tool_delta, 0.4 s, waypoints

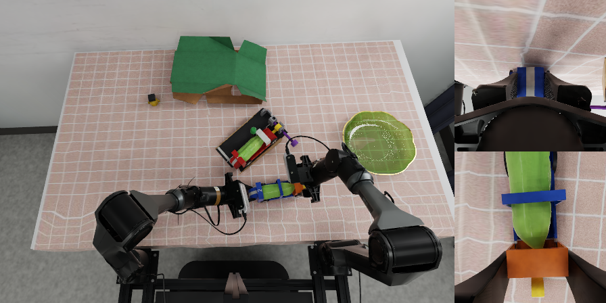R 214 863 226, -25 97 -3, -14 0 99, 55. L 57 884 201, 80 59 15, -19 0 98, 32. Camera 915, -2 93 37, 100 2 0

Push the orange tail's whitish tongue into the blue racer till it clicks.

R524499506501509498486 L485500517499500500468
